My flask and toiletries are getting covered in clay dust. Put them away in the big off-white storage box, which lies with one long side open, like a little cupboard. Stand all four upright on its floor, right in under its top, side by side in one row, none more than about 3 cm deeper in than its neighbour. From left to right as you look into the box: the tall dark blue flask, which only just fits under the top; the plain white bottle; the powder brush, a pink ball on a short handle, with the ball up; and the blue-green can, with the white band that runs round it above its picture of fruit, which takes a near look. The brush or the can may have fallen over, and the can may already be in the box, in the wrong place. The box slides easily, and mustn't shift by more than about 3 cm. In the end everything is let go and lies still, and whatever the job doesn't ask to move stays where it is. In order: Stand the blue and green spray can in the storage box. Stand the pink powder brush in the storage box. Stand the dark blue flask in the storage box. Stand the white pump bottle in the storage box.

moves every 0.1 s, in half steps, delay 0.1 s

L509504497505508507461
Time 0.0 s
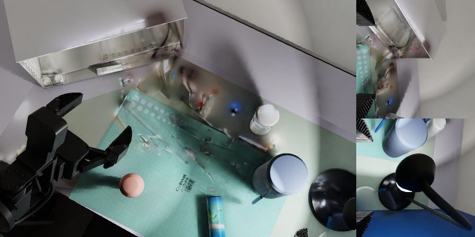C575 R566687244522584550593498464106e525633143 L465681304547555569582500443105e390616194

L521510493507516512461
L531514487509524518465e447504560
L535516485512528521480e442506570
L541516483513532523495
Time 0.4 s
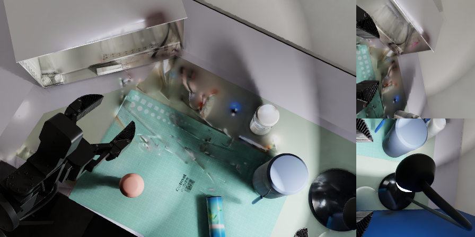C575 R566687244522584550593498464106e525633143 L469683302550556566572515432067e385617201

L541518483512530521500
L541516485512530521500
L539518484511528524500
L541516483513528523500
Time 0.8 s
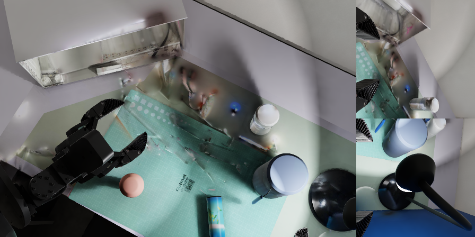C575 R566687244522584550593498464106e525633143 L476687299553560560553532421067e379619213

L543512482512530521500
L539516479510530522500
L538516482513530523500
L539518479513530523500
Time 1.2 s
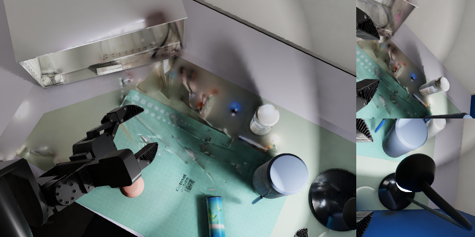C575 R566687244522584550593498464106e525633143 L483690295554564554529546416067e379624225

L539520479513528523500
L539520478511528524500
L538520476511528524500
L537518478513528523500
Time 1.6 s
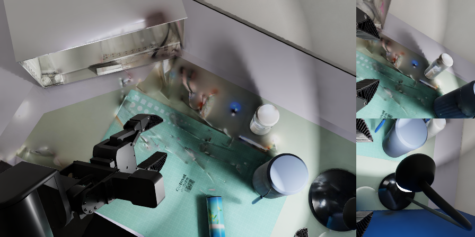C575 R566687244522584550593498464106e525633143 L490695291552569550504556417067e382629237

L536520476511530524500
L536522476511528526500
L534522477513528525500
L537524472511528524500
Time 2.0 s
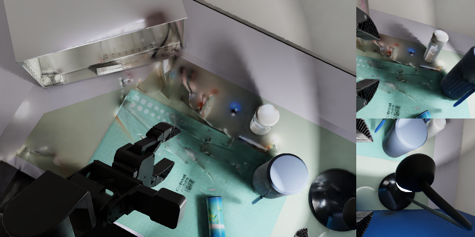C575 R566687244522584550593498464106e525633143 L496699287549575545477561424067e390634248

L533524473511526526500
L535522473513526525500
L534522471511528526500
L532524469510528526500
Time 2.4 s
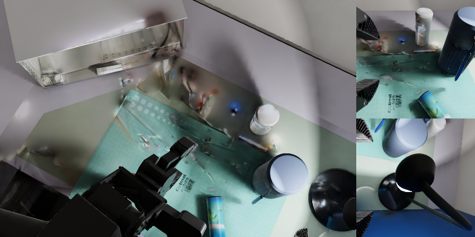C575 R566687244522584550593498464106e525633143 L502704281542580543452560436067e400639255

L532522469510528526500
L529522464510528526500
L529520462510528526500
L527520458506528528500
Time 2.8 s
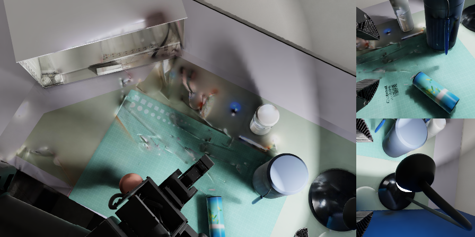C575 R566687244522584550593498464106e525633143 L507709274534585540430551451067e411642259

L527518458506526528500
L527516456505526526500
L525518453503528526500
L523516451501528527500
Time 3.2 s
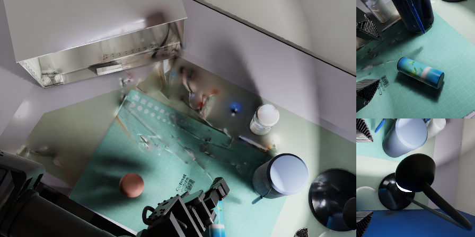C575 R566687244522584550593498464106e525633143 L512713264523590537413536467067e421644260

L523514451501526527500
L517506470502514516500
L513504476500512513500
L509508471499514515500
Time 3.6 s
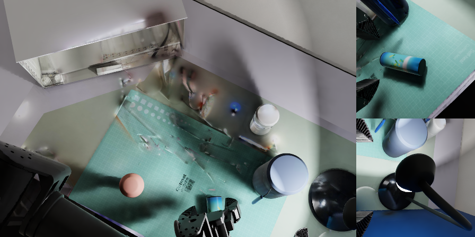C575 R566687244522584550593498464106e525633143 L515715257514593534405523479067e430645260

L512506468499514515500
L510506475498510511500e520504484
L506504487498506507500e505504485
L500504489498502507500
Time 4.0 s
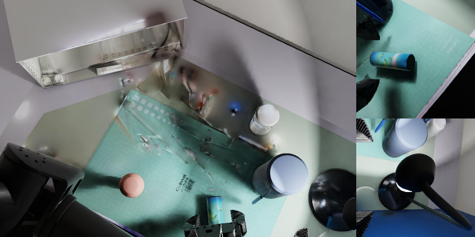C575 R566687244522584550593498464106e525633143 L517716252509594533402514487067e434645258

L502502487500504506500
L505502485500506506500
L505504485498506507500
L505502485498506507500
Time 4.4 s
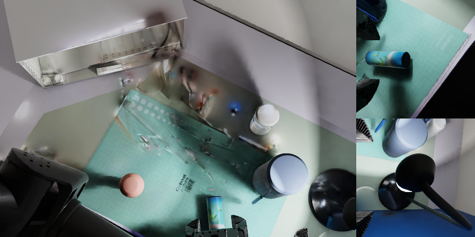C575 R566687244522584550593498464106e525633143 L517717249506595532401510490067e436645257

L504502488500506506500
L504502492
Le497502491
Le495502491
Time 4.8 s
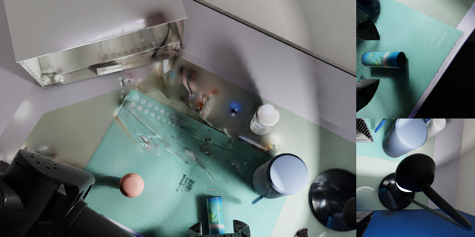C575 R566687244522584550593498464106e525633143 L518717248504595532400507493067e438645256

hold
hold
hold
L501518502497500499500
L502536506493502498500
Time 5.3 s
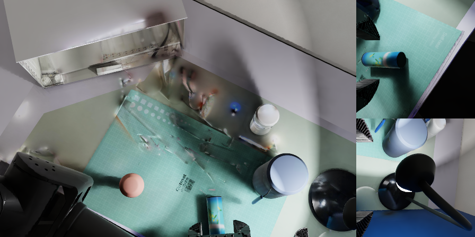C575 R566687244522584550593498464106e525633143 L518718247505595531401508493067e437646256

L496528506
L495524510
L501526508
L498528507
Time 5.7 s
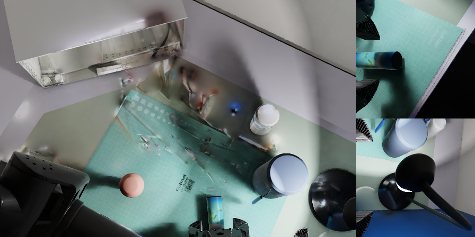C575 R566687244522584550593498464106e525633143 L518724249505596529401508493067e437646256

L501516502
L501514502
L503514501
L499516503
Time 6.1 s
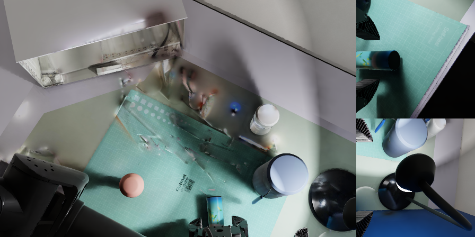C575 R566687244522584550593498464106e525633143 L518727250505596529401507493067e437646255

L501514502
L501514504
L501512502
L498506501
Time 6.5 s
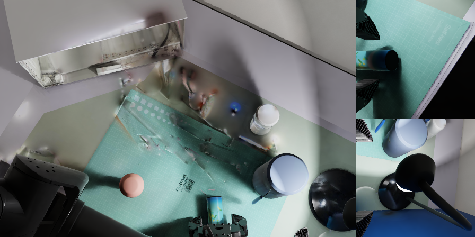C575 R566687244522584550593498464106e525633143 L518730251505596529401507493067e438646255

hold
hold
hold
L501500497498502501460
L499500498498502501460
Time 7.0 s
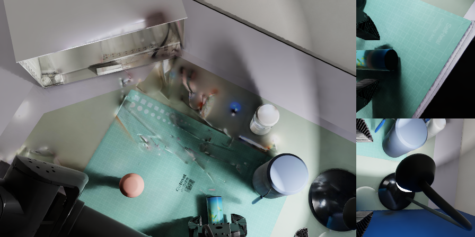C575 R566687244522584550593498464106e525633143 L518730250505596528400507494058e438646255

L501500502500500500460
L501500504500500500461
L501500502500500500467
L501500502500500500467
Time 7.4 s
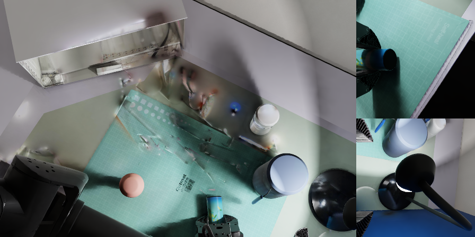C575 R566687244522584550593498464106e525633143 L518730250505596528400507494034e437646255

L501500502500500500467
L499474504499498498490
L498446505501496496490
L497452520499486485490
L490472531496478476490
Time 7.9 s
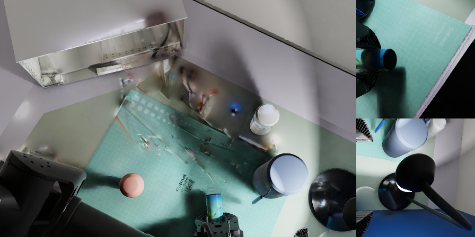C575 R566687244522584550593498464106e525633143 L518723252508596528401512489034e433645257

L479488537495472474490
L480492533493472475490
L480494533493472475490
L479492535495472474490
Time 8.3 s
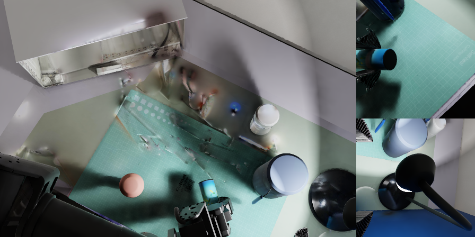C575 R566687244522584550593498464106e525633143 L515721261521594528409530470034e423645256

L478492533493472475490
L478494533493470475490
L479492537495470474490
L478492533493472475490
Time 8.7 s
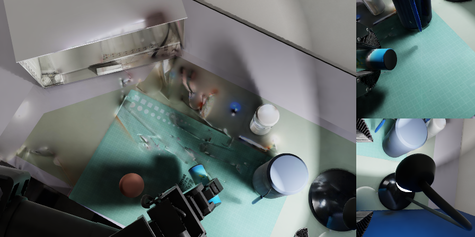C575 R566687244522584550593498464106e525633143 L512719269533589530425545451034e413644254

L477492536493472475490
L478492540495470474490
L476492540496470476490
L476492540494472477490
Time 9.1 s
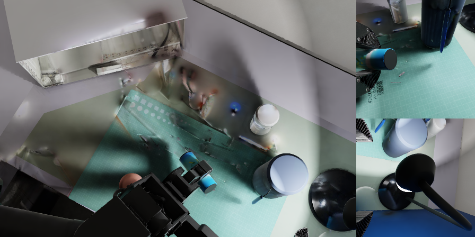C575 R566687244522584550593498464106e525633143 L509717278543583535446555436034e404642249

L476492540493472475490
L477490542495472474490
L475490543495472474490
L476490545495470474490
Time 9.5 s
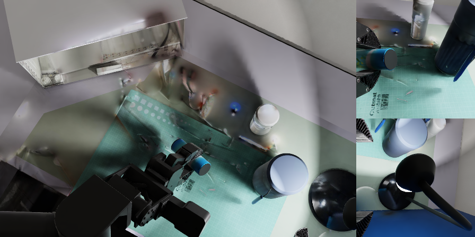C575 R566687244522584550593498464106e525633143 L505715287551575541471560426034e398639244

L475492547495470474490
L476492545495472474490
L474492546495472474490
L474494546495470474490
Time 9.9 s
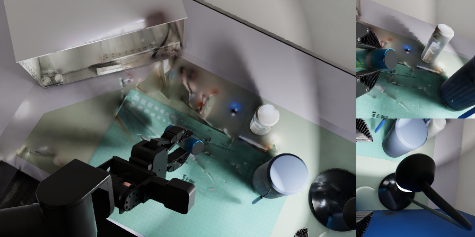C575 R566687244522584550593498464106e525633143 L501713296556566550499561421034e394637238

L472498546495470474490
L472500546493472475490
L470502547494472477490
L472500546496472476490
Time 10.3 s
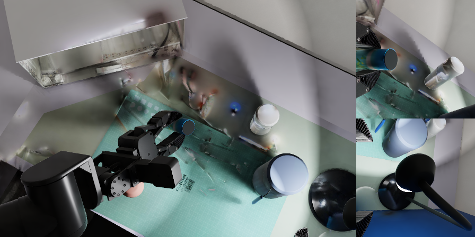C575 R566687244522584550593498464106e525633143 L496712306556558559526555421034e394637232

L473502544495472474490
L471504544495470474490
L471506544495470474490
L471508544495472474490
